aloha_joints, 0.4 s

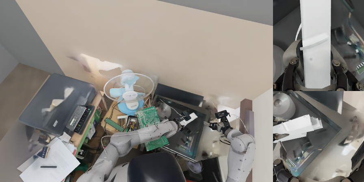R joints -97 -36 123 -105 -18 -24 71, 452 -441 262, 73 33 -60, 38 -92 -5, 126. L joints 33 -108 -10 -53 35 12 -38, 454 -277 118, 41 -59 -70, -83 -56 0, 42. Camera 66 57 1293, 48 2 -88, 7 -100 2
[0.583, -1.876, -0.168, -0.930, 0.614, 0.202, -0.663, 0.33, -1.699, -0.625, 2.144, -1.831, -0.313, -0.417, 1.242, 1.00]

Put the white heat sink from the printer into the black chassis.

[0.586, -1.865, -0.166, -0.947, 0.615, 0.205, -0.664, 0.49, -1.699, -0.624, 2.144, -1.831, -0.313, -0.420, 1.242, 0.69]
